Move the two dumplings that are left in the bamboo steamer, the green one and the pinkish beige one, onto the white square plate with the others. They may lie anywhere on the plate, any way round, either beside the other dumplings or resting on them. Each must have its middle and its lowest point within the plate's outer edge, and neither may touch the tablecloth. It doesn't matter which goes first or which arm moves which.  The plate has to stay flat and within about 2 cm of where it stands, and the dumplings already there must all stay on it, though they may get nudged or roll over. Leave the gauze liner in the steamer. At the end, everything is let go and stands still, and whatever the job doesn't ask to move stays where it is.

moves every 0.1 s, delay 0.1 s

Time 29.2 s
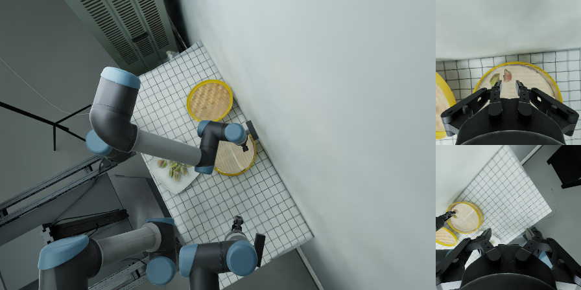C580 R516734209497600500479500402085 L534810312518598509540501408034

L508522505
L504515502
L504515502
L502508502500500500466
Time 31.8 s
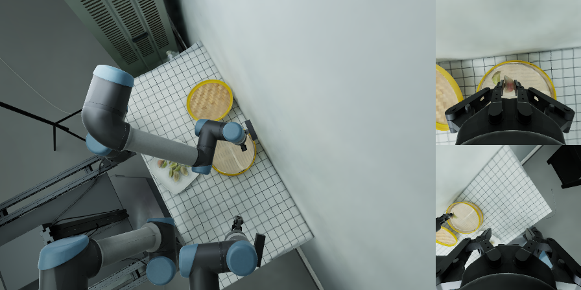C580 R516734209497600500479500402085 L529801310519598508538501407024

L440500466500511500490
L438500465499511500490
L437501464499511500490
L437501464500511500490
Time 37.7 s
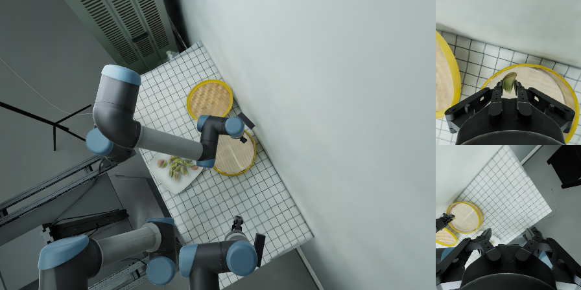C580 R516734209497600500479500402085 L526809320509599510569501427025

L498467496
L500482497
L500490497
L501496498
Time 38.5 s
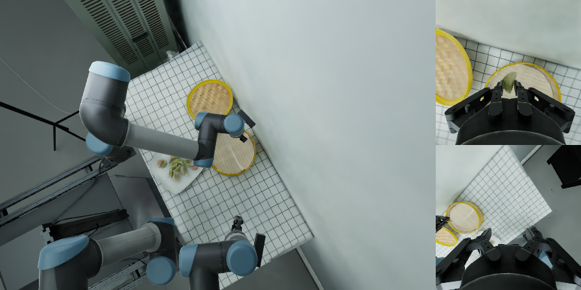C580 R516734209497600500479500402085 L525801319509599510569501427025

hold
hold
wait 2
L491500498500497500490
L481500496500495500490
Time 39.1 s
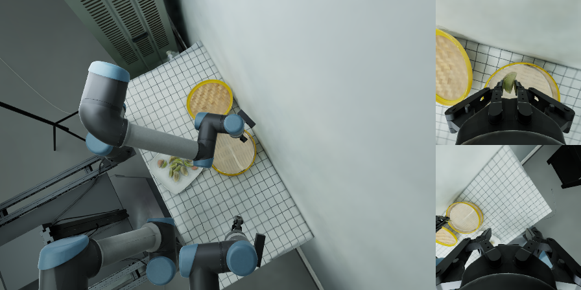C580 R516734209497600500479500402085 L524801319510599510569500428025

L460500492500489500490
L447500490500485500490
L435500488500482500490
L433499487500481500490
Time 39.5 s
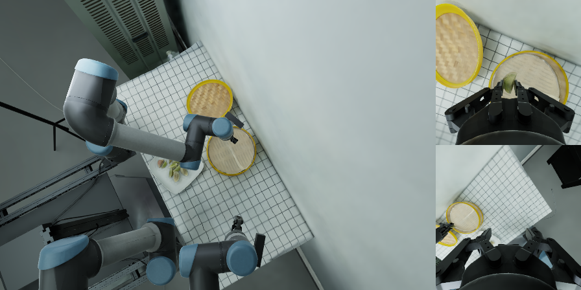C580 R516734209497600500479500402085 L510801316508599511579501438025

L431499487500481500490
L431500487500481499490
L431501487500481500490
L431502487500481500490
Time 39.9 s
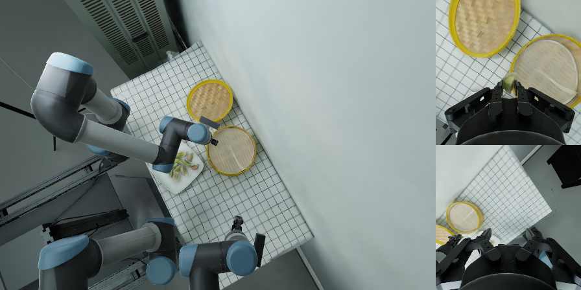C580 R516734209497600500479500402085 L481801311505599513592500462025

L432506487500481500490
L431510487500481500490
L437523488500485500490
L441533489500489500490
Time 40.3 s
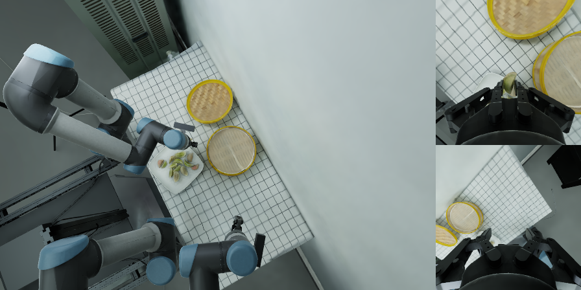C580 R516734209497600500479500402085 L460803306502599514598500482025

L461539493500495500490
L476538496
L492530499
L495523499
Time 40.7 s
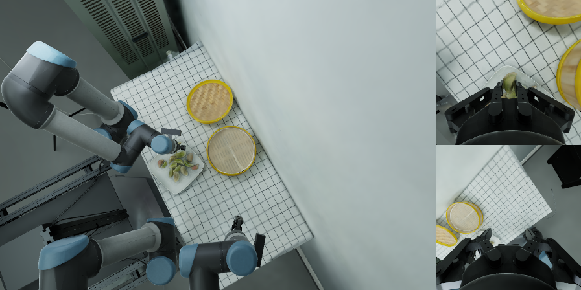C580 R516734209497600500479500402085 L446816304502599514599500489025

L499511500500500500514
L498507500500500501512
L498502500500500501512
L499502500500500501506
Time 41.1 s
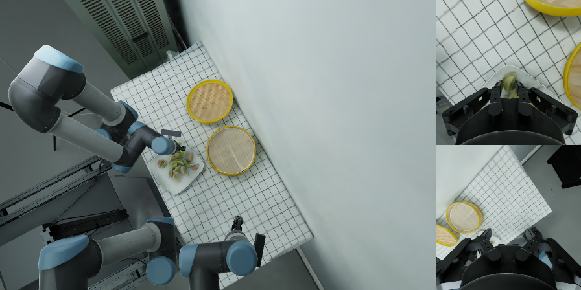C580 R516734209497600500479500402085 L446820304501599514599500489037

hold
hold
hold
hold
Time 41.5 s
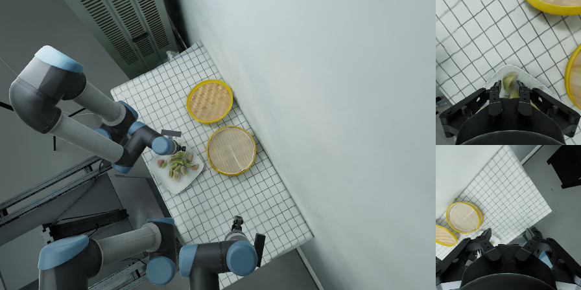C580 R516734209497600500479500402085 L446820304501599514599500489037

L500488500
L500476499
L500451502
L499435506
L499426518500500499540
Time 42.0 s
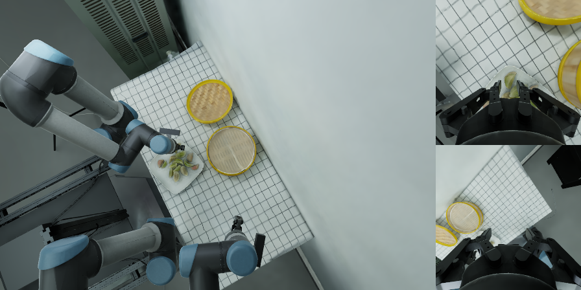C580 R516734209497600500479500402085 L445806305500599514599501489037

L498429528500500499540
L498446529500500499540
L498460522499500499534
L499482511500500500522
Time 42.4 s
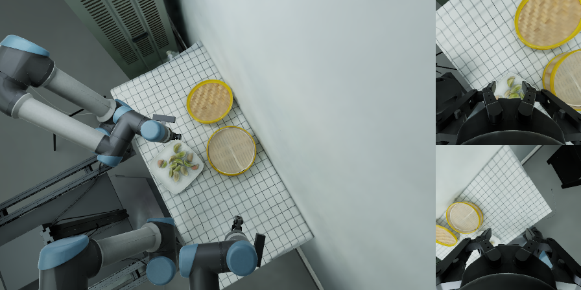C580 R516734209497600500479500402085 L444785314501599514599500489074

L500492505500500500511
hold
hold
hold
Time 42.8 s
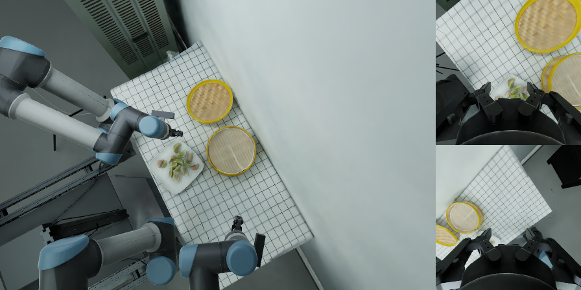C580 R516734209497600500479500402085 L444783315501599514599501489085

hold
hold
hold
hold
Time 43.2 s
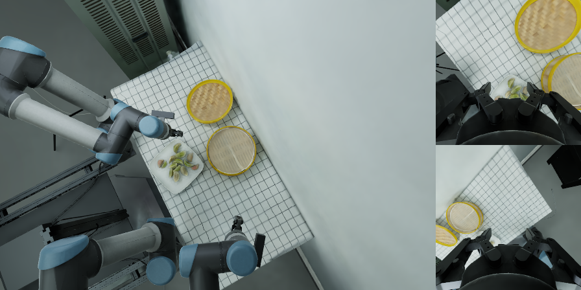C580 R516734209497600500479500402085 L444783315501599514599501489085

hold
hold
hold
hold
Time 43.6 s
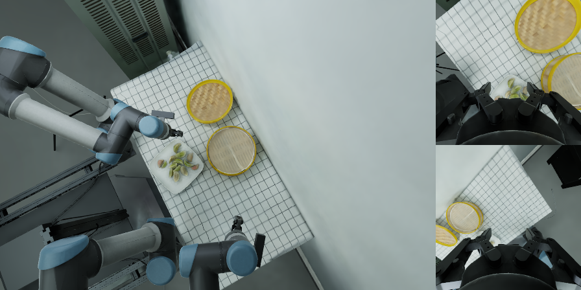C580 R516734209497600500479500402085 L444783315501599514599500489085

hold
hold
hold
hold
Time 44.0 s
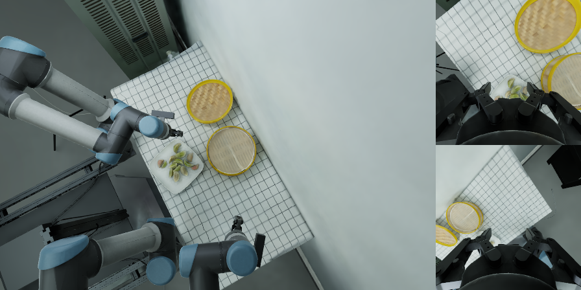C580 R516734209497600500479500402085 L444783315501599514599500489085

done
